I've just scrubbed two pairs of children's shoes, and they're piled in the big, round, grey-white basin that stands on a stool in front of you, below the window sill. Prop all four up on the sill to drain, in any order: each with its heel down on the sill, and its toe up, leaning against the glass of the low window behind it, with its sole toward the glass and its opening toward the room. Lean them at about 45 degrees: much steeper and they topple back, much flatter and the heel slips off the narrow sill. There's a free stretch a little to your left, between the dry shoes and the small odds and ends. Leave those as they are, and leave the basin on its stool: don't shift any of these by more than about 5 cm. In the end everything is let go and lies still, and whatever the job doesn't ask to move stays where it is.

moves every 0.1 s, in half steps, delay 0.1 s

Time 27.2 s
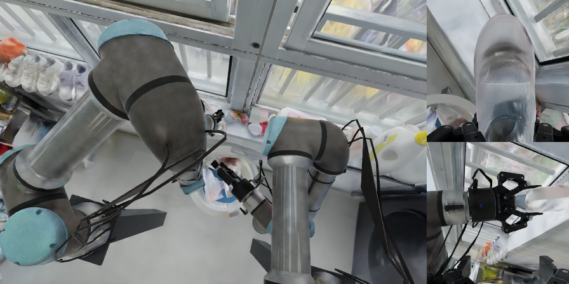C574 R498714293433513573532594511088 L498736338522591536573461556060

L462546532542570536490
L460542529541566537490
L460538527541564537490
L459536525538560536490
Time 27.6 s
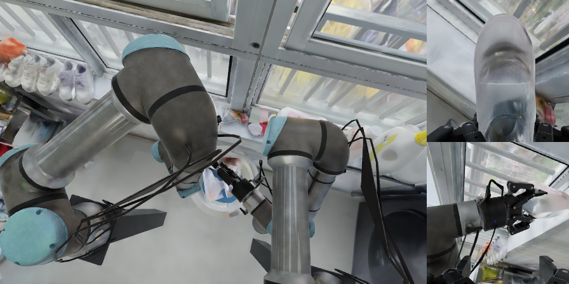C574 R498714293433513573532594511088 L493742342521587545590465525060

L459532521536556536490
L460528518533552535490
L461524515531546534490
L463522515527542532490
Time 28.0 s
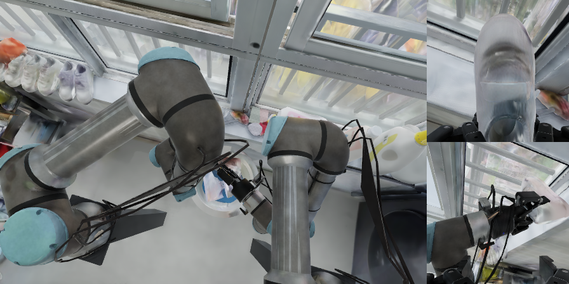C574 R498714293433514573532594511088 L488746345520582553597478498060

L466518513526536528490
L470516511522532525490
L475512509518526520490
L481510506514520518490
